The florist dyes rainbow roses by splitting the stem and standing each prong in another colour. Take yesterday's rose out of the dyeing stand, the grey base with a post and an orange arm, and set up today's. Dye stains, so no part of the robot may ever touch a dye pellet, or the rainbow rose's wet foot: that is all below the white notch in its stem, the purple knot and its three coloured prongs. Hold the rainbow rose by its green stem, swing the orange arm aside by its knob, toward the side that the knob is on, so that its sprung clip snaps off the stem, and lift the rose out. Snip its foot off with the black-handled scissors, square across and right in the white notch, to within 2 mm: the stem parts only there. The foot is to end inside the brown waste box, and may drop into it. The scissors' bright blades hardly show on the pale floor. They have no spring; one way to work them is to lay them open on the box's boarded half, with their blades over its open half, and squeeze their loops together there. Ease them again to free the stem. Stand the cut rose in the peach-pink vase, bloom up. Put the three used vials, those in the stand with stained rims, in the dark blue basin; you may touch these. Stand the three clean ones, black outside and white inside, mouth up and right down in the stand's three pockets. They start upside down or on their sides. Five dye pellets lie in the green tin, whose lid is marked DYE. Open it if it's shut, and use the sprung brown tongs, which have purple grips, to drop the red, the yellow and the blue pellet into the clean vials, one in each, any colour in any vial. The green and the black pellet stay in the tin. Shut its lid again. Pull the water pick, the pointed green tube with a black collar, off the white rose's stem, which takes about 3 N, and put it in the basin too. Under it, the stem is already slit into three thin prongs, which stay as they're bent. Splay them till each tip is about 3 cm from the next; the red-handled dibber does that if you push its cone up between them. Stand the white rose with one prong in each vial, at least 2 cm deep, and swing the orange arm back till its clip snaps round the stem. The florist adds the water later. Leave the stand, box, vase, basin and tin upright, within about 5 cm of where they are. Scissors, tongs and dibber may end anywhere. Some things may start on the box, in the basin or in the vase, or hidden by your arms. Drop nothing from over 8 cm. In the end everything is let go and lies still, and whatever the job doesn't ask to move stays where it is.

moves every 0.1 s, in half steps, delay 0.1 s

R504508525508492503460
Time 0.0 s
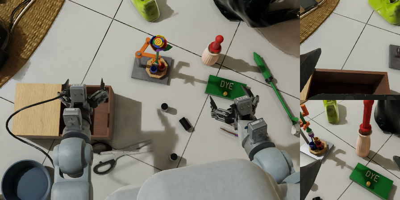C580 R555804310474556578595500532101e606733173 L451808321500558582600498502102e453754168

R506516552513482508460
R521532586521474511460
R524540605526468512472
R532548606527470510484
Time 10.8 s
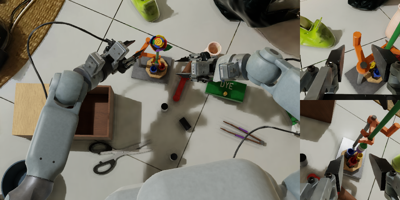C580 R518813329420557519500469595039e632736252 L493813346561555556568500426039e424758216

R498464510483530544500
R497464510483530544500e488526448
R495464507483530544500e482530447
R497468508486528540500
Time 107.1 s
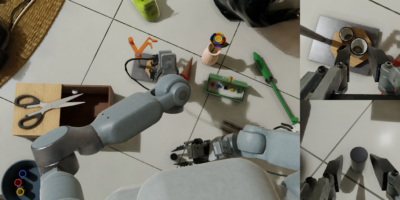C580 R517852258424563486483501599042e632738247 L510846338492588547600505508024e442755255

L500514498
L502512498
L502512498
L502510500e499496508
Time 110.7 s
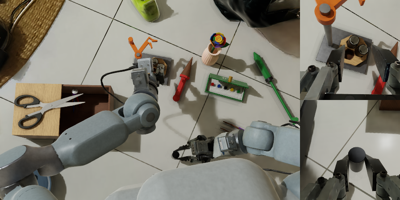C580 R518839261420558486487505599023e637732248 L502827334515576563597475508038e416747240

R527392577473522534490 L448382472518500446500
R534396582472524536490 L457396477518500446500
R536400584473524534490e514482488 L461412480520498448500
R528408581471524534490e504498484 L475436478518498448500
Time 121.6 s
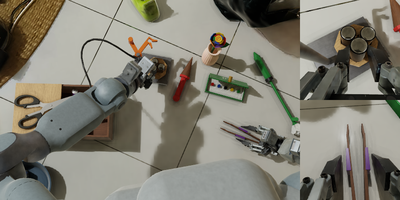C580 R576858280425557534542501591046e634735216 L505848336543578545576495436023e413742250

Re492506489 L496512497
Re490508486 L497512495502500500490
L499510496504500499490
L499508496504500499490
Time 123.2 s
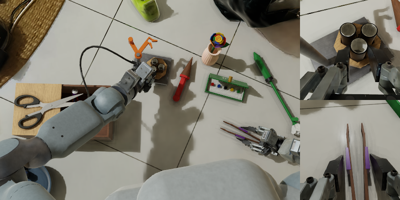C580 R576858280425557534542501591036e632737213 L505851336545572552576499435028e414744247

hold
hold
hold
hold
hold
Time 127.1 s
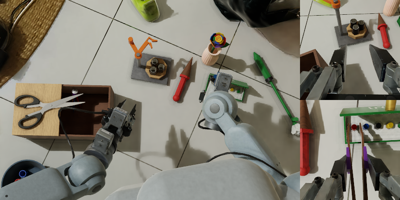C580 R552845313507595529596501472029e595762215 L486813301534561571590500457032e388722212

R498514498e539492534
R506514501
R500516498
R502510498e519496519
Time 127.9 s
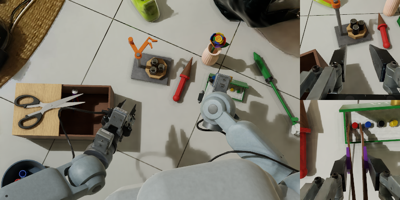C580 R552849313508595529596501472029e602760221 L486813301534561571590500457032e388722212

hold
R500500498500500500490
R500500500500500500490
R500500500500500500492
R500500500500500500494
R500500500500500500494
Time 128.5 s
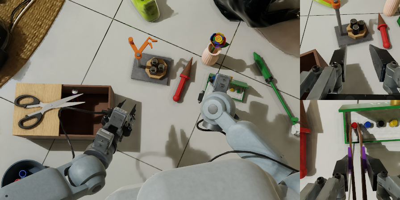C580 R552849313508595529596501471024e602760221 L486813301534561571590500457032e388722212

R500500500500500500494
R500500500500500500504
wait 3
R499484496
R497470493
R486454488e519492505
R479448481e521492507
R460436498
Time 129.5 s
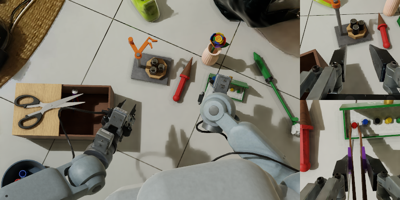C580 R550841310509595529596500471024e602760221 L486813301534561571590500457032e388722212

R443428514
R444438520
R459454516e495506544
R481476507e511498536
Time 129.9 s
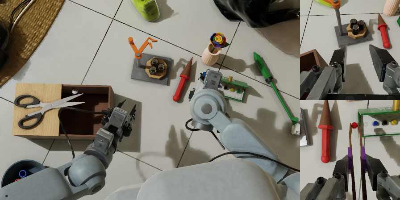C580 R542831312508595529596501471024e599762224 L486813301534561571590500457032e388722212

R497488510
hold
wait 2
Re519494523
Re536486544
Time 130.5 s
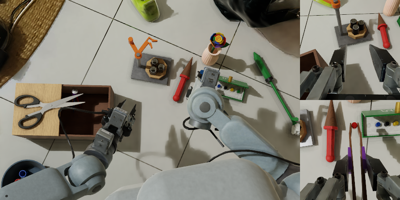C580 R540829312508595529596501471024e601761229 L486813301534561571590500457032e388722212

R501498504e542480555
Re540478559
Re536476558
Re533474560
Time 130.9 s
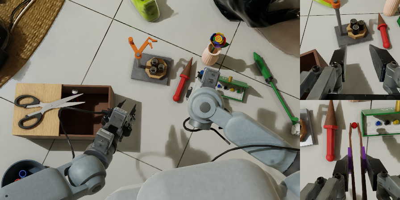C580 R540829312508595529596501471024e609757239 L486813301534561571590500457032e388722212

Re531472561
R499498504e527470561
Re523468560
Re521466562
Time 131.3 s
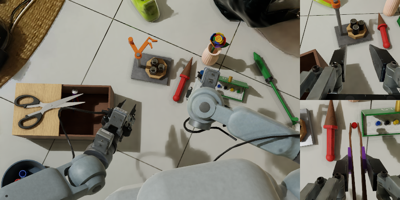C580 R540829312508595529596501471024e616751251 L486813301534561571590500457032e388722212

R499498504e519464562
R501498504e515464561
R501498504e511462560
R501498504e507460562
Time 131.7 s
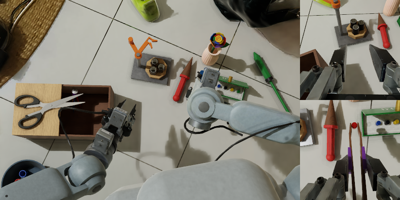C580 R540829312508595529596501471024e619744263 L486813301534561571590500457032e388722212

R499498504e503458563
R499498504e501458561
R501498504e497456560
R501498504e495464548
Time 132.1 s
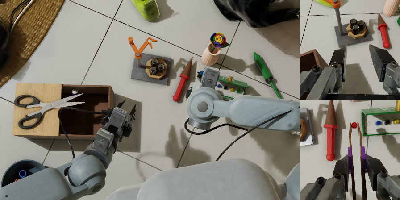C580 R540829312508595529596501471024e621736275 L486813301534561571590500457032e388722212

R501498504
hold
hold
hold
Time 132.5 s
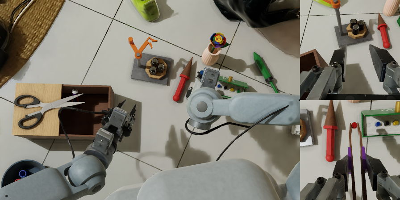C580 R540829312508595529596501471024e620732280 L486813301534561571590500457032e388722212

hold
R493478503
R489458506
R462458521500502500500
R443470528500504500500e448498551
R439484529e445494552
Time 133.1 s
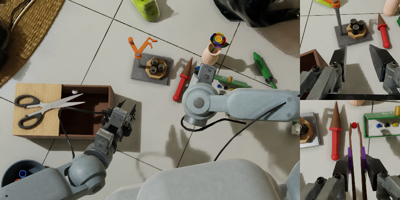C580 R536823314508596528595500470024e617731283 L486813301534561571590500457032e388722212

R459494530
R453502529500504498500
R441502531
R425500541e419488552
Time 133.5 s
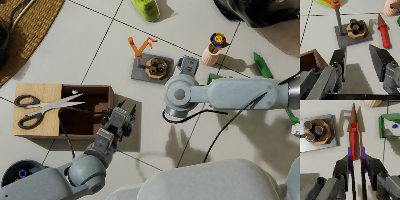C580 R524821319509595529595501469024e605732292 L486813301534561571590500457032e388722212

R420502544500504500500e410478559
R436498545
R459502532502504498500
R457510528
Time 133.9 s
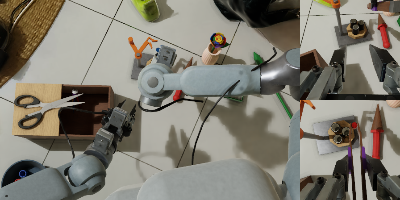C580 R509821327509595529594501467024e588729301 L486813301534561571590500457032e388723212

R443512532500504498500e426480531
R456522526e437476529 L512508516502494498500
R478530527 L526518530504490499500
R496542512 L532524539504490499500
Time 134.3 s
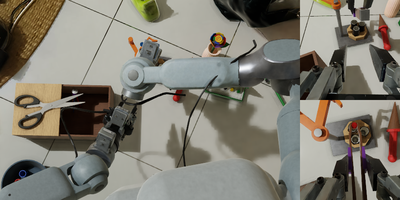C580 R499824331509595529594501466024e579728304 L488814303533560573591500459032e390725213

R497544504500502500500 L526528542504490499500
R502544500e484502502 L518528541502492500500
R504540501e483498504 L512528540
R503520505 L507524535
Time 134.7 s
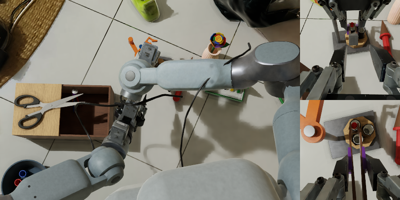C580 R498833331509595528594501465024e576730303 L495819310529559576593499464032e397736217

R504506503 L503522531
L499514518
L497506508
L498502502
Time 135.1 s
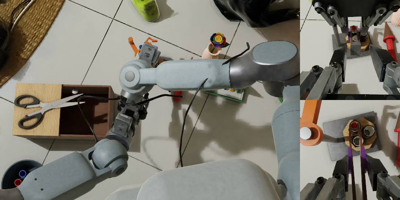C580 R499834332510595529594501465024e575729304 L496823315528559576594500465032e400739219

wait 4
R502502500 L497500504
R504504501 L497500506
R504502501 L497500506
R504502501
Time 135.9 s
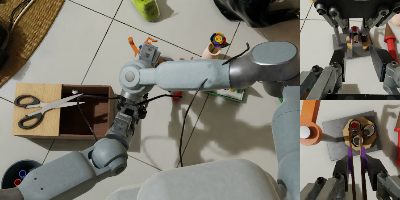C580 R499835332510595529594501465024e575730303 L495823315528559576594500465032e400739219

hold
hold
hold
L500500500500500500468
L500500500500500500468
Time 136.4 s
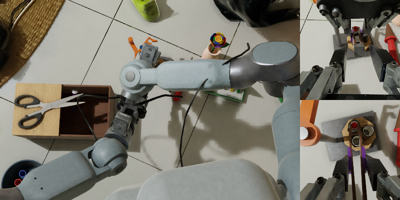C580 R499835332510595529593501464024e575730303 L495823316528559576594500465026e400739220

L500500500500500500480
L500500500500498500487
L500500500500500500487
L498498500500500500487
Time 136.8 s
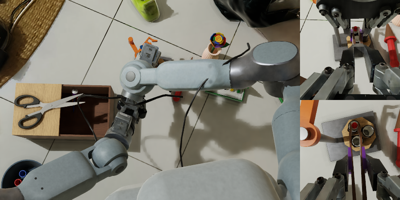C580 R499835332510595529593501465024e575730303 L495823316528559576594500465014e400739220

hold
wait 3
R500500500500500500514
hold
hold
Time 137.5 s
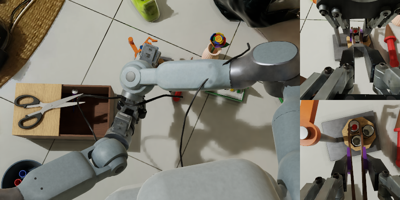C580 R499835332510595529594501465035e575730303 L495823316528559576594500465014e400739220

R500500500500500500492
R500500500500500500490
R500500500500500498493
hold
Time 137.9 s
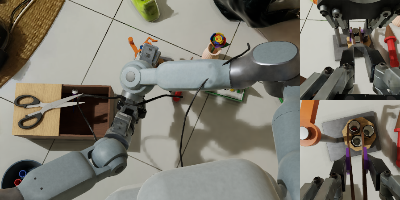C580 R499835332510595529594501465029e575730303 L495823316528559576594500465014e400739219

hold
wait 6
L500502500500500500523
L500502500500500500523
L500500500500500500519
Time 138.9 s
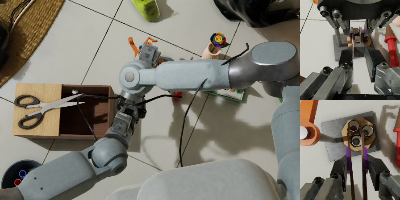C580 R499835332511595529594500465029e574730303 L495823316528559576594500465023e400739220

L504498499500500498506
L504498499
hold
L502500498
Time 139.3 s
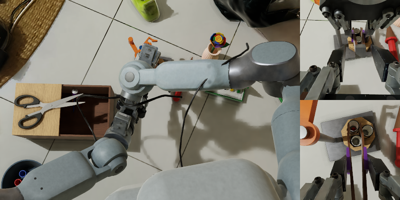C580 R499835332511595529594500465029e574730303 L495823316528558576594500466036e400738219

L503500496
L497488481
L491476466
L491474464
L497476467
R504482499 L501486480
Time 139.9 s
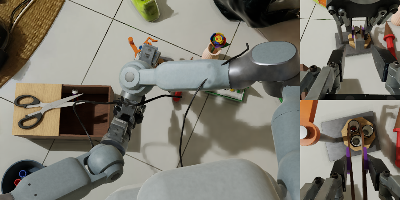C580 R499835332511595529594500465029e575729304 L492819311528558576594500466036e397735217

R507464495e511468520 L503494490
R532470479e534466517 L503498496
R554486462
R587500432
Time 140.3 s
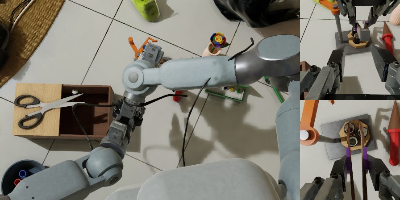C580 R505830329511595530593501464029e582725305 L492818309528558576594500466036e396734216

R598500416
R610504403496496499500
R610502401496494501500
R610502403496494501500
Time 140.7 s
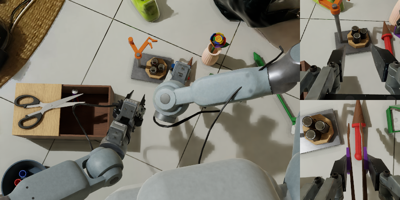C580 R527830314510595530594501465029e601722301 L493818309528558576594499465036e396734216

R610502401
R613504410
R618508417498496500500
R605514447e592480429
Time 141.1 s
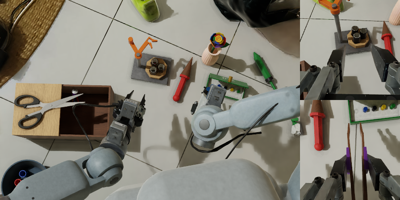C580 R547830300509595530594501467029e618718293 L493818309528558576594499465036e396734216

R592520469496496499500e579482431
R565528514
R550532544498498498500
R539538561
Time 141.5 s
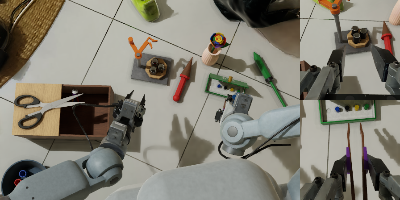C580 R563835297508595529595501470029e631713282 L493818309528558576594499465036e396734216

R539542563500498498500
R528544543
R520542525
R507528505
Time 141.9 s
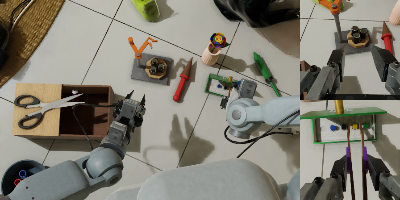C580 R568843308508595529596501471029e632713282 L493818309528558576594499465036e396734216

R507510497
R503502496
R501502496
R501502496
R501502496
R503502496
R503502496
R503502496
R503502496
R503502496
hold
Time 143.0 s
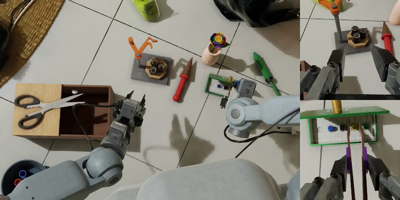C580 R569845308508595529596501471028e631714283 L493818309528558576594499465036e396734216

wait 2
R502504498
R500510498500498500500
R500514500
R500514500
R500514500
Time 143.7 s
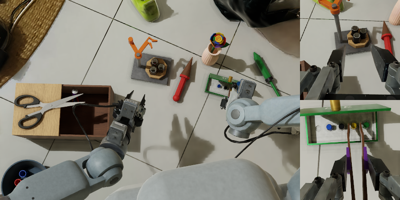C580 R569847308508595529596501472028e630715283 L493818309528558576594499465036e396734216

R500514500
R498508500
hold
hold
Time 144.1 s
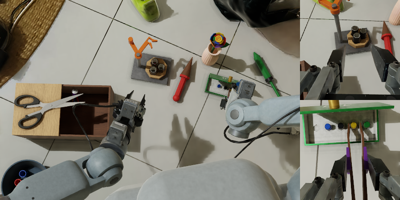C580 R569849308508595529596500472028e629716283 L493818309528558576594499465036e396734216

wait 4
R500500500500500500490 L499500496
R500500500500500500490 L499500492
R500500500500500500492 L498500488
R500500500500500500494 L498500488
